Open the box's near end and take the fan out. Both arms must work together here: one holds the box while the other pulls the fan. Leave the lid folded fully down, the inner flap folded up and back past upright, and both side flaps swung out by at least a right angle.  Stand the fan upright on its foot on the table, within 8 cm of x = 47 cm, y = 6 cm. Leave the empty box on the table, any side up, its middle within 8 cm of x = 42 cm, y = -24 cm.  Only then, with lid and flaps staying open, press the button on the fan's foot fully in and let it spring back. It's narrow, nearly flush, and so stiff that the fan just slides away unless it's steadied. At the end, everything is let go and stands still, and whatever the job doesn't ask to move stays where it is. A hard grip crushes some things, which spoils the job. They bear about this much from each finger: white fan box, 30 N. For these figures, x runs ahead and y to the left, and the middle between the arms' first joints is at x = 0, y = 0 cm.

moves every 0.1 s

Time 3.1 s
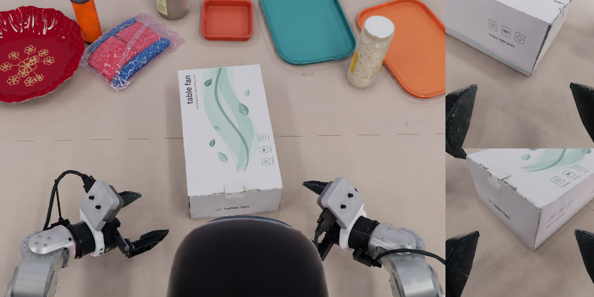C558 R524680341424534555557497582081e566668271 L471686341578537551559486420081e434666272

R499505505499500500460 L501499515499497503463
R498510510498499501460 L501498530498494507463
R497513514497499501466 L501499538496493509477
R499511510497500500485 L499502538495492511495
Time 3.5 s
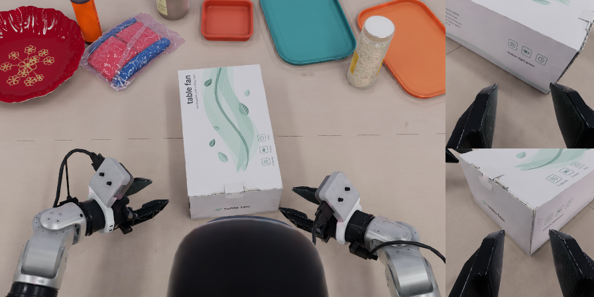C558 R523683345423533554557500582035e564669274 L473684351573541555564489424045e436665281

R500508505498500499494 L498503538495491511500
R500504502 L497503536495491511500
R499502502 L498504523496494507500
R499501502 L498504519497495506500
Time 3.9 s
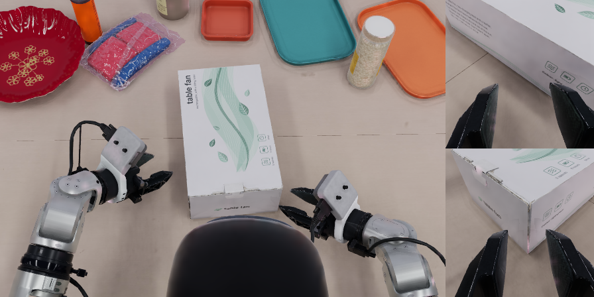C558 R523685346423534553557501582032e564669276 L473685362563551558571493430045e439663291

R499500502 L499501519498496505500
R500500502 L500498521499496505500
R500500502 L499500517498496505500
L499500514499497505500
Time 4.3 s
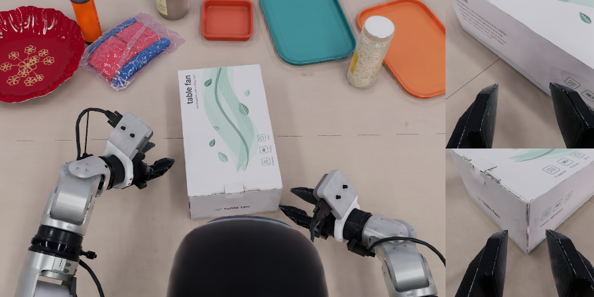C558 R523685346423534553557501582032e564669276 L474685367558555560574495432045e441661296

R499500502 L499499512499497504500
L499498511500498503500
L500497511500498503500
L500497511500498503500
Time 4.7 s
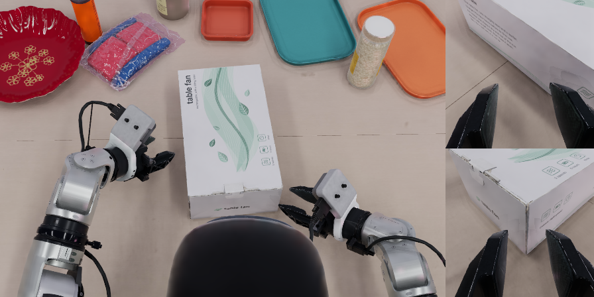C558 R523685346423534553557501582032e564669276 L473685371555558561576497435045e442660300

R500502502499500501500 L500497508
R499503503 L500497505
R500503502 L500496503
R500501501 L501495503
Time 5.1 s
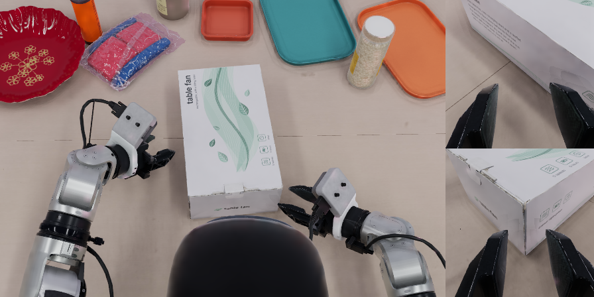C558 R523686347422534553557502582032e563669277 L473685372553559561576497436045e443659301

L501495503
L501495504
L501496503
L501498502
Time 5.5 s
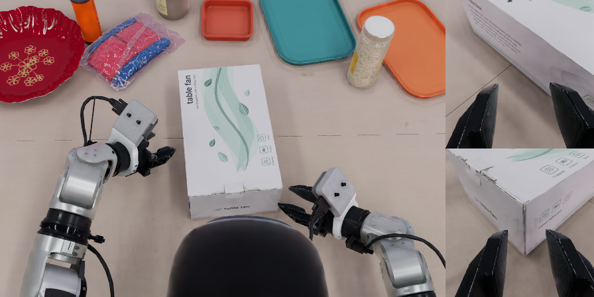C558 R523685347422534553557502582032e563669277 L473684373553559561576498435045e443659301

L500499501
hold
R493504504 L505499504
R487508509 L510500507
R482508505500504499500 L513500509
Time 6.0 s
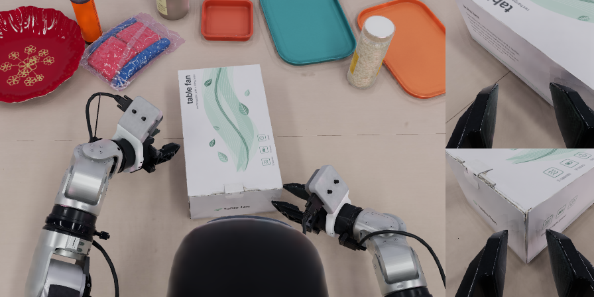C558 R519687349422534553557502582032e561670278 L476684374553558562576499435045e445659303

R481506498500507499500 L512502509
R479502491500512499500 L507502511
R475500486500515500500 L507501513
R472499484499517501500 L509500515500503498500
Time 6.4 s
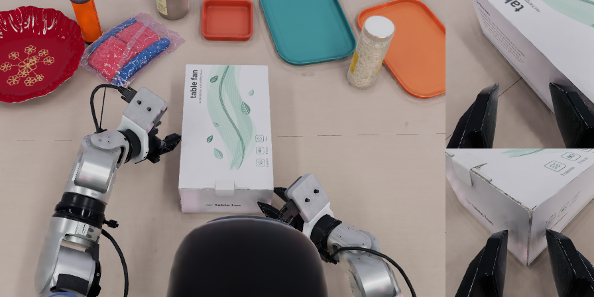C558 R514688348435535567572500569032e555674274 L476684380549559564579501438044e448656307

R471498485500518500500 L511501515500503498500
R471498488500518500500 L512501514500503498500
R470497489500517500500 L513502514499503498500
R473498492500513500500 L514502511499506498500
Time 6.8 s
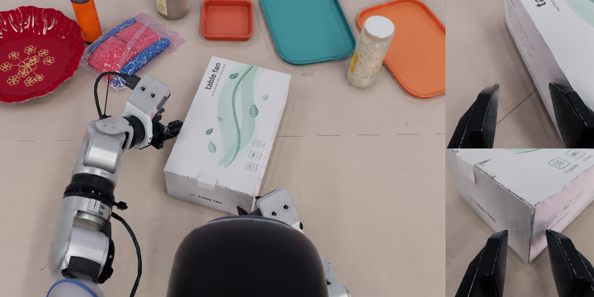C558 R507689346455536582588500548032e545678268 L477684386550559564579501438043e453651312

R477498493501509500500 L514502508499509499500
R489494484501503501500 L504503504499508499500
R498489475 L494504501499504500500
R500489479 L492505498
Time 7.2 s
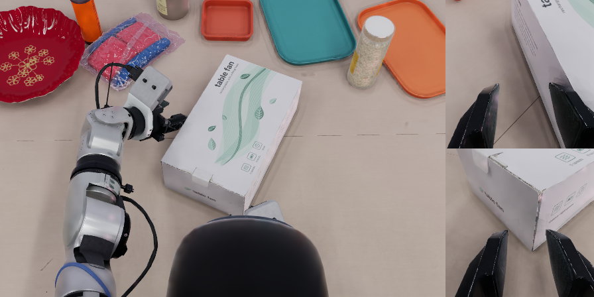C558 R505688341460537584590499543032e541679264 L478684388555558560575499434043e458644316

R497491490 L494503499
R494496496 L498499500e502495502
R495499496
R494498496 L500497501
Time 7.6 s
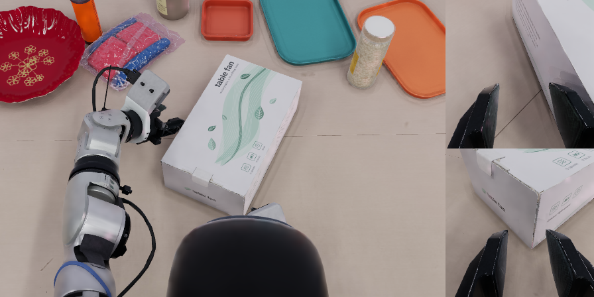C558 R505686340460536584590499543032e542679263 L477685388554559560575499433043e458643317

R494498496 L500496501
R496498497 L500497501
R498499498 L501498501e503496502
Le503497502
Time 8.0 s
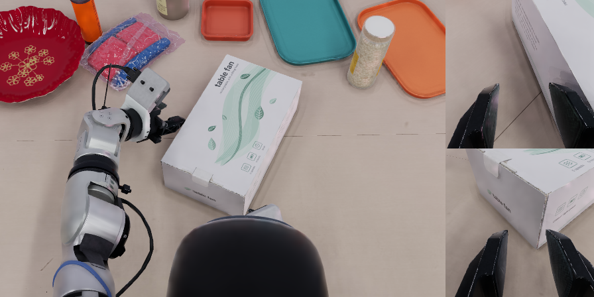C558 R504686339459536584590500544032e541679262 L477684388555559560574500433043e458643317

hold
L498501500
hold
hold
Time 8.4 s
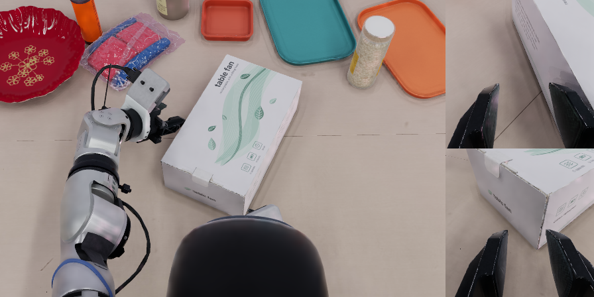C558 R504686339459535584590500544032e541679262 L477684388554559560574499433043e458643317

hold
hold
hold
R505496490500500500528 L495500499500498499500
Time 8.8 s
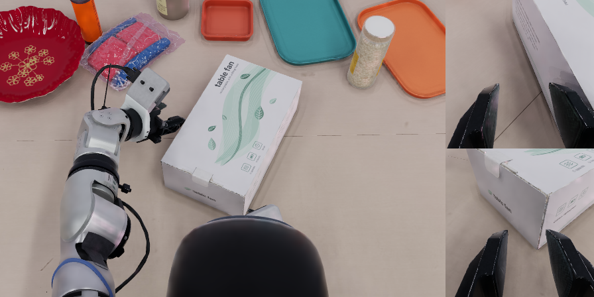C558 R504686339459536584590500544038e542679262 L477684388554559560575500433043e457643316

R511492480500500500528 L491501498500496499500
R509484491499497498515 L487497485503498498500
R503477508498493497500 L487492474505501497500
R502477517495491497500 L491483468508504496500
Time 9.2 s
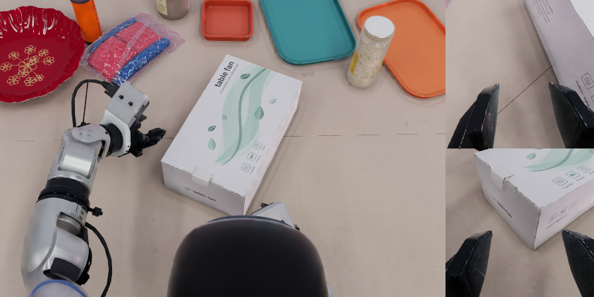C558 R506679338455536582587498549059e543678266 L469686382552557563577501436043e444650308

R504490510493494497500 L501481479507504495500
R506495512493496498500 L495483478507502495500
R507496518494496498500 L488484474507501495500
R508494525495495498500 L480484468508501496500
